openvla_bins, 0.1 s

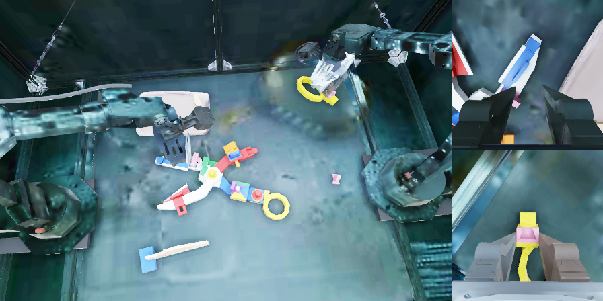R 319 -183 893, 13 48 87, -71 66 -26, 29. L -142 -6 770, -1 35 94, -39 -87 32, 35. Camera 795, -1 -37 -93

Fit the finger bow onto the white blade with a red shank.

127 127 127 128 129 130 74 130 129 128 129 129 127 143
